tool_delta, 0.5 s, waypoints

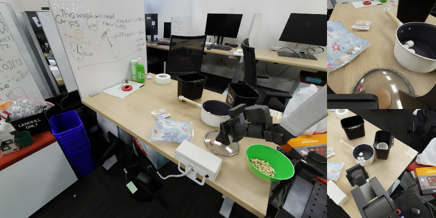R 290 489 502, -49 53 69, 82 0 57, 74. Camera 532, 1 55 83, 100 -1 0

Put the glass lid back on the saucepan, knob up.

R500501500499501500498
